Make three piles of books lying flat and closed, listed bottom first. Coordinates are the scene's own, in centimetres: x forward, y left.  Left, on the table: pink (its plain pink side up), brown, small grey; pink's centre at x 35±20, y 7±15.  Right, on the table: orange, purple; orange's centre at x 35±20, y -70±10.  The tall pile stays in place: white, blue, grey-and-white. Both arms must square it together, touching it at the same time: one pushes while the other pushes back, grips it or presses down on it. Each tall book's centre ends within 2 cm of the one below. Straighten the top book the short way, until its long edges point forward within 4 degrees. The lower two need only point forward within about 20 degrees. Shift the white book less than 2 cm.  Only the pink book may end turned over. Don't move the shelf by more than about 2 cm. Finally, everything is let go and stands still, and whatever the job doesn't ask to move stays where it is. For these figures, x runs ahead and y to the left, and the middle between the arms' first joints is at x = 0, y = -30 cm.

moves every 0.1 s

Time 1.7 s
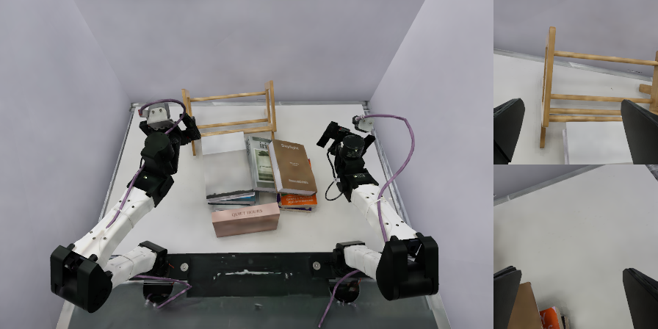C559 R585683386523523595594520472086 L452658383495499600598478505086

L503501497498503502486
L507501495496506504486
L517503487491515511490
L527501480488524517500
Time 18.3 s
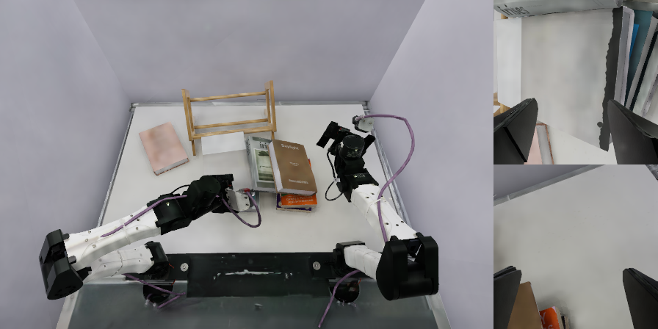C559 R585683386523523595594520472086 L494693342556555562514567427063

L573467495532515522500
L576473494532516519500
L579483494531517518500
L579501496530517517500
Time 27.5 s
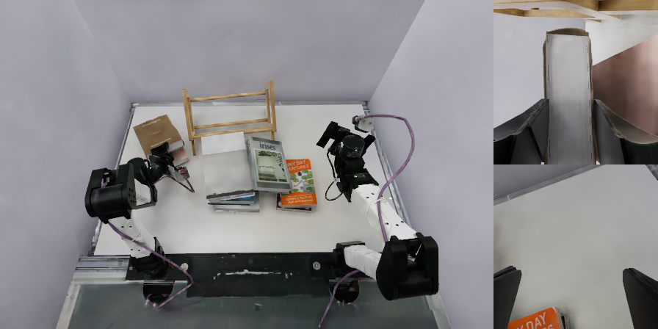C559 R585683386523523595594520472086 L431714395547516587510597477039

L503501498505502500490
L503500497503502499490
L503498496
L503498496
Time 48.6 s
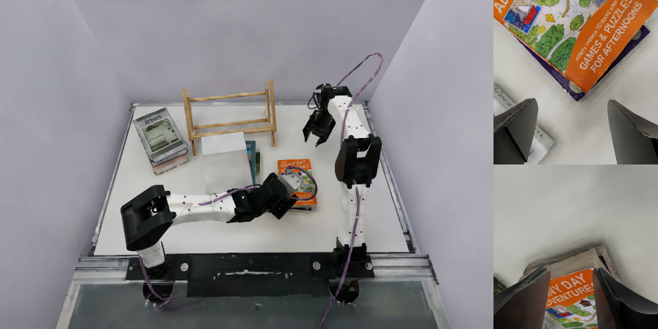C559 R570717402499599512585507449036 L536714342558560555566506425063

R498516461471505507500 L512514496495490492500
R499509466479503505500 L504507504499492495500
R499502476486503504500 L499506505501494498500
R500499483490502503500 L495508504500495501500
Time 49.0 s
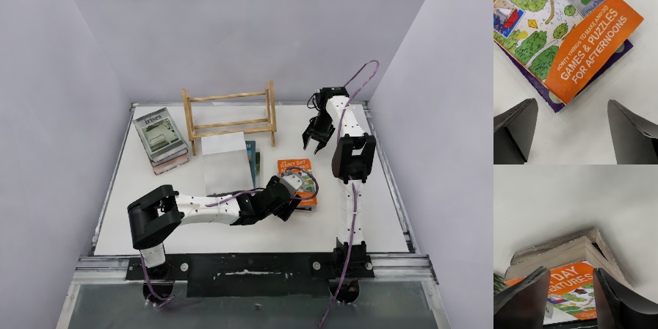C559 R570721397495600496584502446036 L540715341560557556569498428063

R501499486492502502500 L493508503500496503500
R502499487493502501500 L493508502500496504500
R502498488493502501500 L492507502500496504500
R502498488493502501500 L492507502501496504500
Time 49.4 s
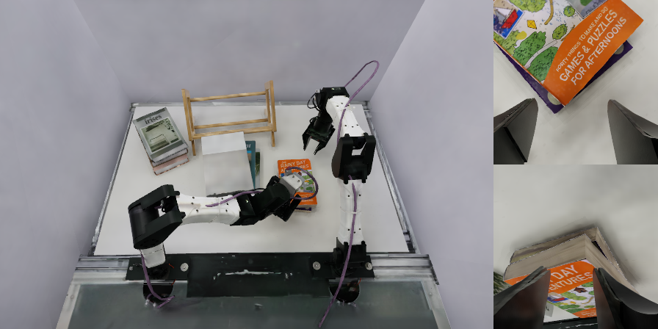C559 R569721397494600495584502446036 L540715341560557556569498428063

R502498488493502501500 L492507502501496504500
R503499488493502500500 L492507503501496504500
R503500488493502500500 L492508502500497504500
R503500489494502500500 L491508502500497505500
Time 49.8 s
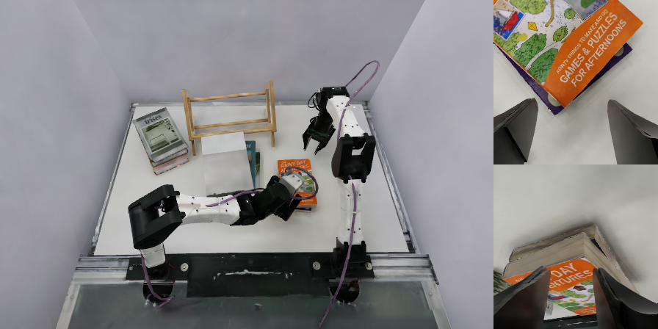C559 R570721396494600494584502446036 L540715341560556557570498428063

R502499490495501500500 L491509501500497505500
R502499490495501500500 L491509501500497505500
R501499490495501500500 L491509501500497505500
R501499490495501500500 L491509501500497505500
R501499490495501500500 L491509501500497505500
R502499490495501500500 L491508501500497505500
R501499490495501500500 L492508500500497504500
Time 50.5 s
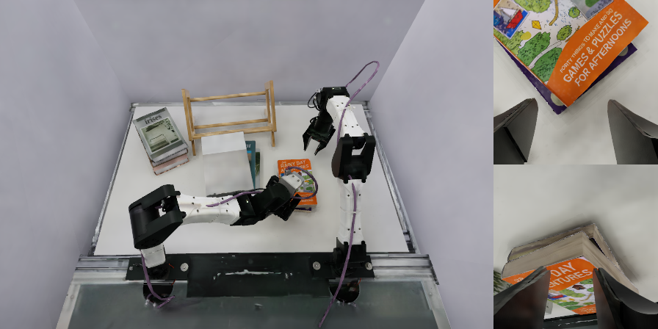C559 R570721396494600493584501446036 L539715342559556558571499429063

R501499492496501500500 L494506499500498504500
R501499493497501500500 L495505499500499503500
R501500494497501500500 L496504499
R501500494497501500500 L496503499
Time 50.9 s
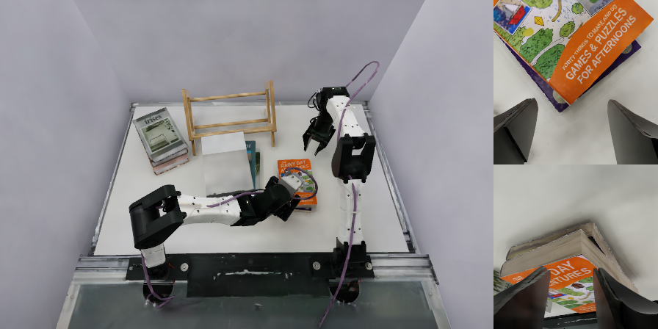C559 R570721395494600492584501446036 L539716342557557559572500430063

R501499494497501500500 L496503499
R501500494497501500500 L496503500
R501499494497501500500 L497503499
R501500494497501500500 L497503500
R501500494497501500500 L497503500
R501511494497501500500 L498512500499500502472
R501522494497500500500 L499521501499499502472
R501533494497500500500 L500529501499499502480
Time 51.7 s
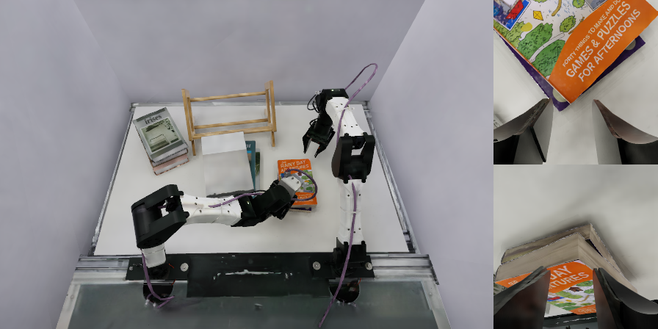C559 R570724394494599489584499446036 L538720342556559558572501430036

R500534497 L500529501
R500524501 L502518502
R500515503 L504508503502500497500
R499509502 L506502504502500496500
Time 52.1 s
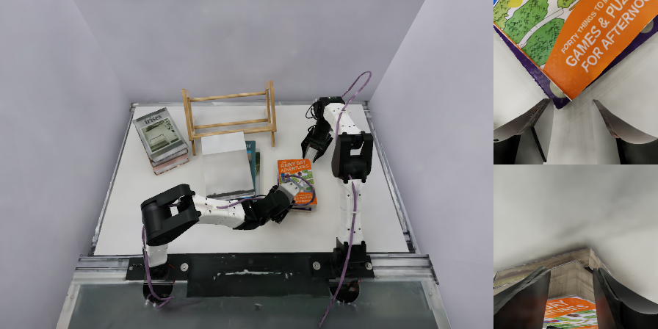C559 R570732393494599489584499446036 L537728341555561558572502430036

R498506498 L507501505502500496500
R496505493 L507502506
R493501490 L507501507
R491497490 L506498506
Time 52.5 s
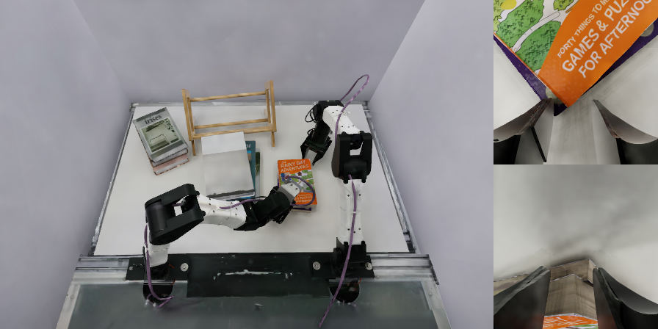C559 R570736392494599487584498445036 L538730342555560558572501430036

R490492491 L507495506
R489487493503500501500 L508492507
R488484493504500501500 L510491508
R488483494504500501500 L512490510
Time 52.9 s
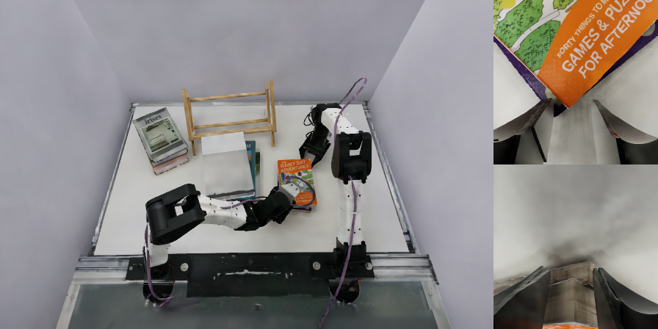C559 R569737390494599486584497445036 L539731342555560558572501430036

R489485493503500501500 L513489512
R490486493 L511490511
R491487493 L508490509
R491487493 L506491507
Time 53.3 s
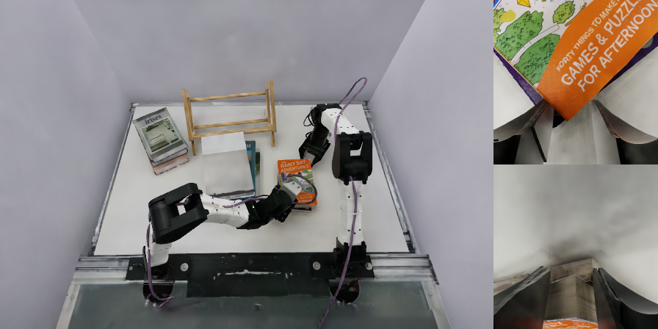C559 R568736390494599489583498444036 L540730343555559559572501431036

R491487493 L506491506
R492487493 L506491506
R494489494 L506491506
R496494494 L506491506
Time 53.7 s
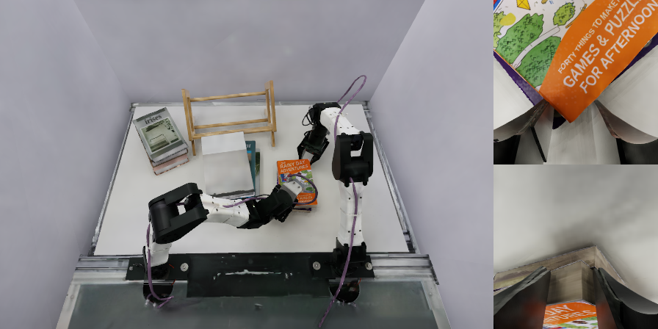C559 R566733390494600492583500445036 L540730343555560558572501431036

R499498494 L505492506
R501500493 L505492506
R501500493 L505492506
R501500493 L505492506
R500500493 L505492506
R500500493 L505492506
